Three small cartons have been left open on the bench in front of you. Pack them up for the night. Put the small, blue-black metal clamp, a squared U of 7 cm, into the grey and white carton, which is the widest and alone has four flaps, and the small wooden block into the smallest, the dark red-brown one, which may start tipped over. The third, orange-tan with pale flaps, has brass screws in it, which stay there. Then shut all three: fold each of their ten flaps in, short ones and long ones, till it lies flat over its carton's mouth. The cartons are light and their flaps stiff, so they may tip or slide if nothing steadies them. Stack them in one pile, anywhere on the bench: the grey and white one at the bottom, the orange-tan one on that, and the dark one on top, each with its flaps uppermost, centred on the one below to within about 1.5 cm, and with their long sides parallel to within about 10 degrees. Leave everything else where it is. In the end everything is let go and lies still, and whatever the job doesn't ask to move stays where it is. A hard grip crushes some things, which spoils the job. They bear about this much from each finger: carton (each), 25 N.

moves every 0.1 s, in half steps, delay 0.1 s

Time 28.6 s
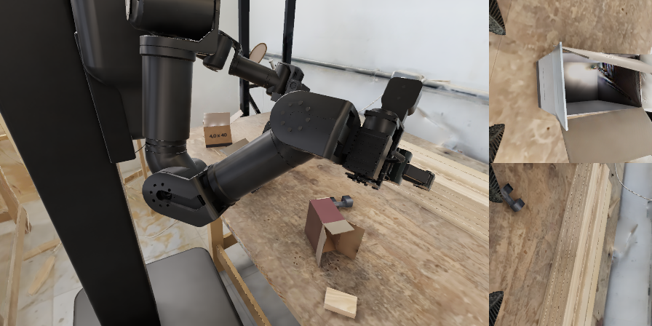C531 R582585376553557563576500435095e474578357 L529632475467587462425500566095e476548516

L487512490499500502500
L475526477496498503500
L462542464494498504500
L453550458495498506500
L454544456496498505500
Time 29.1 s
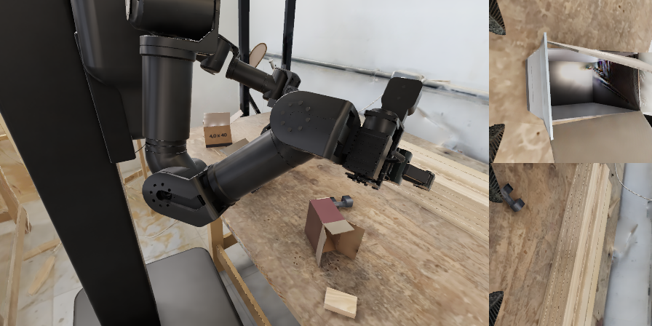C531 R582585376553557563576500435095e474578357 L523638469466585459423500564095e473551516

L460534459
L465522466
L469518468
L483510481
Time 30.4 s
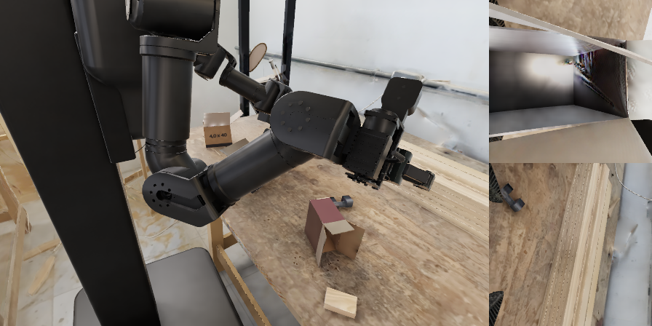C531 R582585376553557563576500435095e474578357 L516644461465584458423500564090e469555516

L500500500500500500488
L500502500500500500488
L500500500500500500488
L500500500500500500488
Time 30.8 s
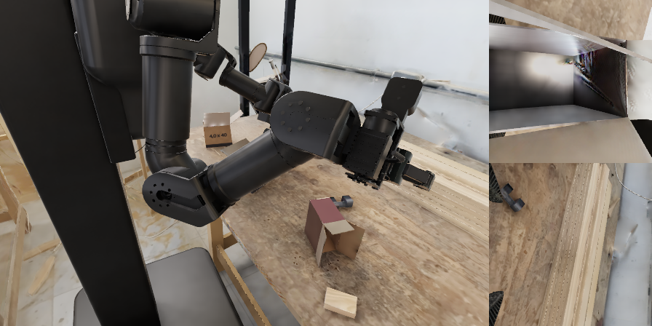C531 R582585376553557563576500435095e474578357 L516644461465584458423500564078e469555517

L500500500500500500488
L500500500500500500494
L500500500500500500494
L500478500500500500494
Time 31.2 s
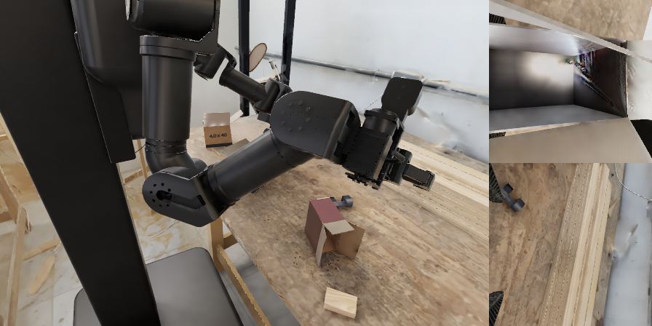C531 R582585376553557563576500435095e474578357 L516644461465584458423500564078e469555518

L500456500500500500504
L503446499
L504450500
L504470500
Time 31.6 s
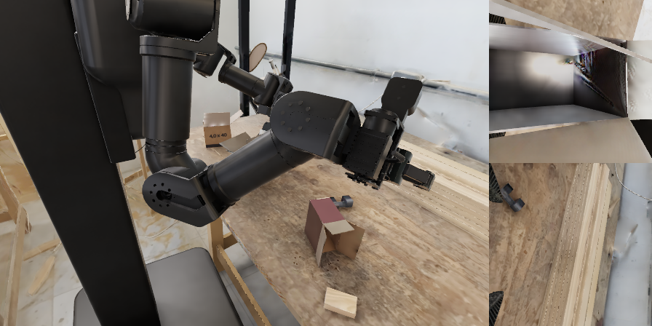C531 R582585376553557563576500435095e474578357 L515636461465584458423500564078e467554521

L504488500
hold
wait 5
L507500503500490500500
L515500509500478500500
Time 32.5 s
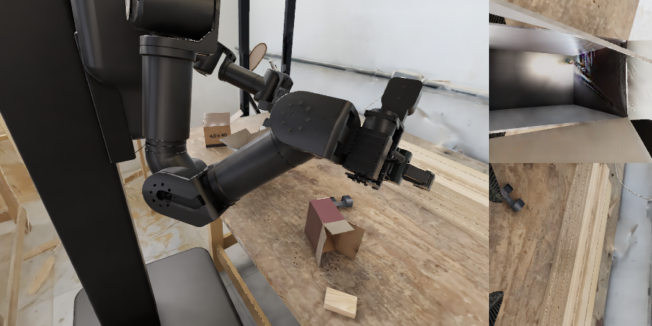C531 R582585376553557563576500435095e474578357 L517634461466584457421500562078e466553523

L525500518500464500500
L530498521499454502500
L535498525500448500500
L536500526500446500500
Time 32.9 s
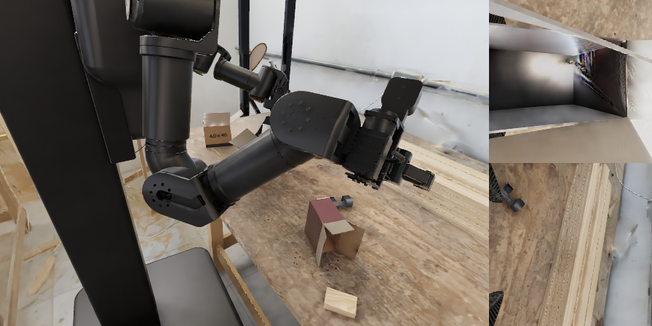C531 R582585376553557563576500435095e474578357 L523634466481584449406500534078e460553528

L536498526498446499500
L536498526498444499500
L536498526500444500500
L536500526500446500500e461524497
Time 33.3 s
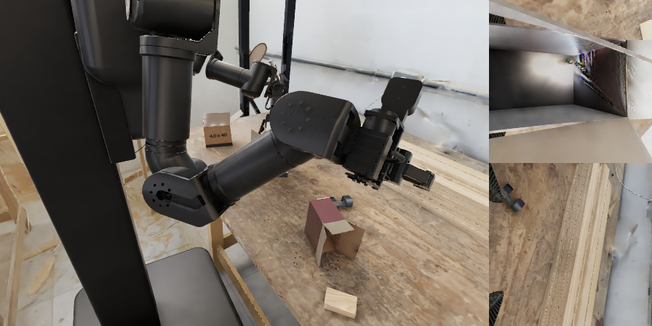C531 R582585376553557563576500435095e474578357 L532634472504584446400500493078e451555531

L535500523498448499500e467526491
L530502521497450501500
L522514515499464502500
L518524509500476500500
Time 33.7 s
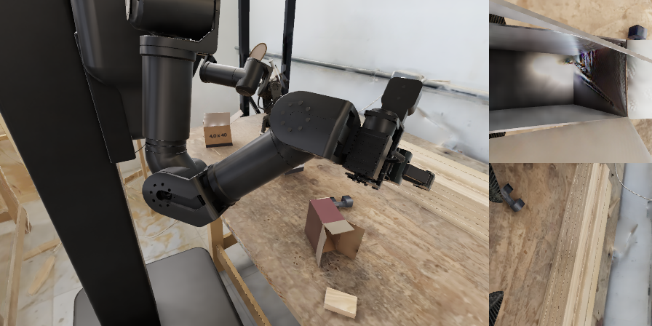C531 R582585376553557563576500435095e474578357 L539635477521584450408500460078e446559530

L506540501498488499500
L500548500
L497540501
L498528499
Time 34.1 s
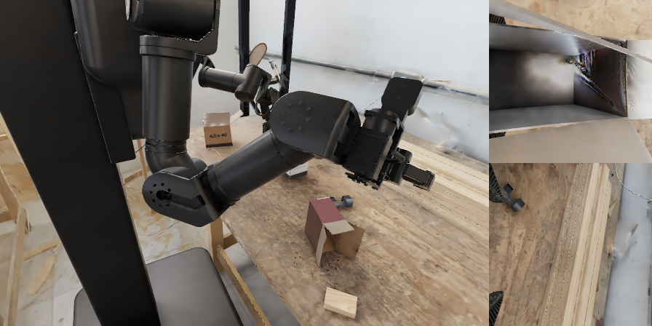C531 R582585376553557563576500435095e474578357 L540642477524584451411500455078e446562528

L499516497
L497508496
L499504497
hold
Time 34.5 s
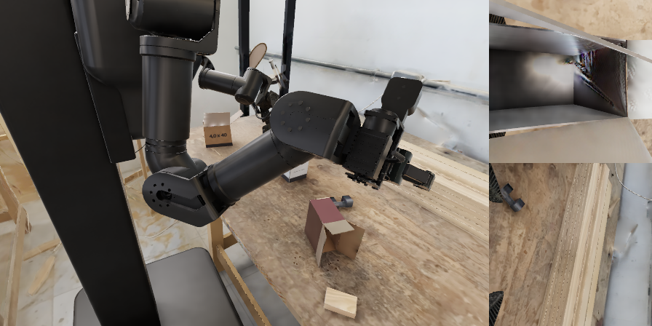C531 R582585376553557563576500435095e474578357 L540644477524584451410500455078e446562527

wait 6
R502500501e500500500
R506498505499500497500e501500498
R515496511498498495500e502498496
R519494520495496491500e504498495
R524494525494496490500e505498494
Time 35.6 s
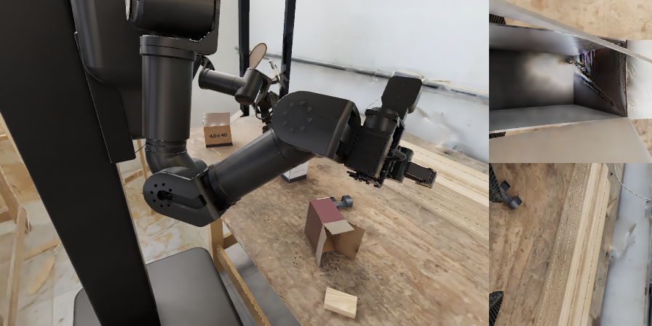C531 R585584377555556562577496436095e475578357 L540644477524584451410500456078e446562527

R528492533494496488500e506498492
R534486540494496484500e507496490
R535484548494496484500e508496488
R534482554495494482500e509494486
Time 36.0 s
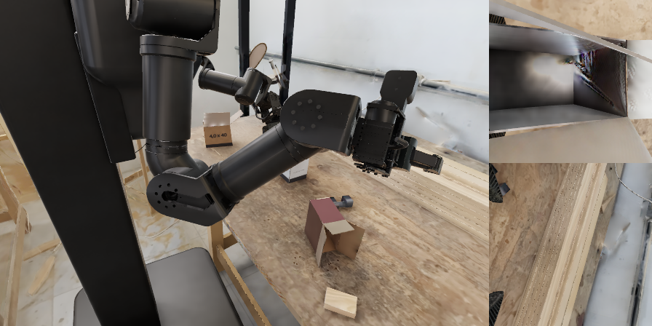C531 R592582385560552561577486437095e476577355 L540644477524584451410500456078e446562527

R535478561496494480500e509494486
R535478567497494479500e509494485
R530476576500494478500e509494485
R526476581501494478500e509494485
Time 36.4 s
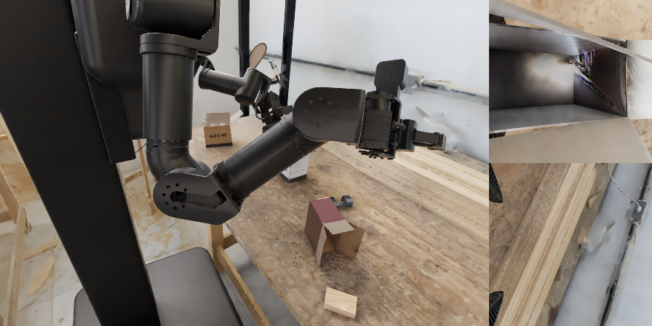C531 R600576398566542562575472440095e478576352 L540644477524584451410500456078e446562527

R521474587503496479500e512492484
R515472589505496480500e513492482
R506470591509496482500e510492483
R500470589511498481500e510492483
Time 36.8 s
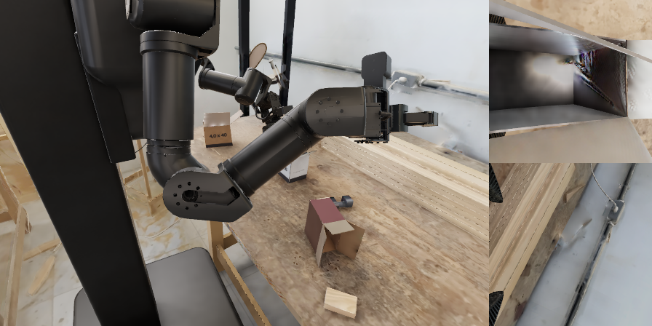C531 R604569415571529565571464439095e480575349 L540644477524584451410500456078e446562527

R492474587512498484500e509490482
R485482584515500487500e509490480
R481486577518502491500e509490480
R474494569518504495500e509490482
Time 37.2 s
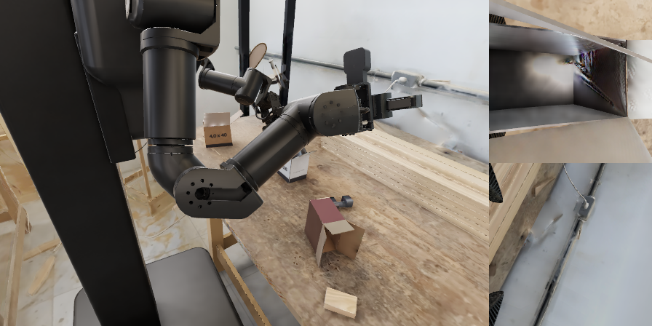C531 R603562432574512566565464433095e482573346 L540644477524584451410500456078e446562527

R469500561517506497500e509488482
R466506553518506500500e508488479
R464514543518508504500e509488482
R466526530516512508500e507488481
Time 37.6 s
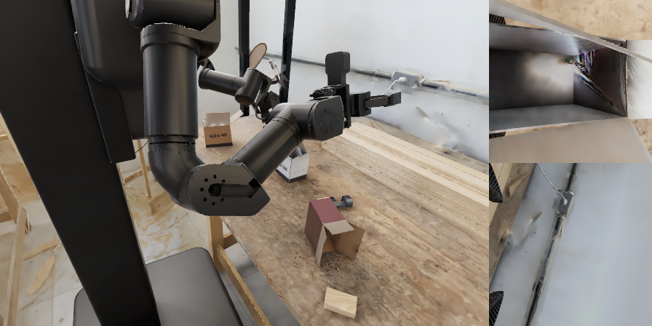C531 R598562441579503561560474424095e484571343 L540644477524584451410500456078e446562527

R463534522515512511500e507488481
R463542513514514513500e507488481
R462550502512516517500e506488483
R461560495508516519500e504488482
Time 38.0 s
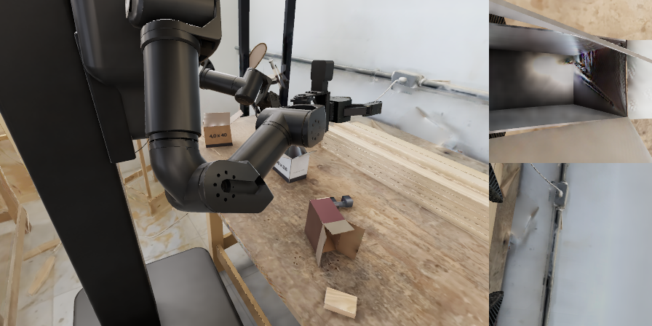C531 R591569443586504551551488415095e485569339 L540644477524584451410500456078e446562527

R460562486507518519500e506488483
R458564480505518518500e506488483
R458572476501518521500e505488485
R459574470500518522500e504488486
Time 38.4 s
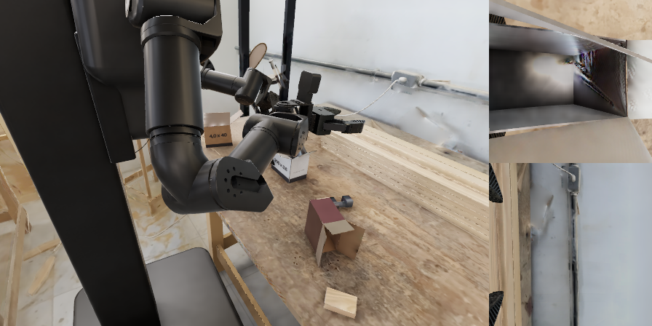C531 R584581438591514538539499408095e486566336 L540644477524584451410500456078e446562527

R459568465500518520500e504490486
R458566462496518518500e502490487
R458564462493516519500e503490488
R462556464494514517500e502492490
